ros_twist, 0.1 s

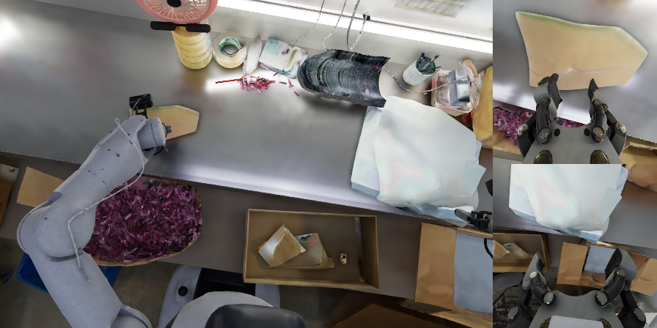R 445 -617 266, 44 -2 -90, 20 -97 13, 120. L 564 353 51, 31 13 -94, 39 -92 0, 51. Camera 300 59 1071, 19 -3 -98, 16 -98 6

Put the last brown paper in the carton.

right_twist: {linear: {x: -0.002, y: -0.001, z: 0.010}, angular: {x: 0.00, y: 0.00, z: 0.00}}
right_gripper: {position: 0.121}
left_twist: {linear: {x: 0.010, y: -0.003, z: -0.016}, angular: {x: -0.01, y: 0.01, z: 0.07}}
left_gripper: {position: 0.050}
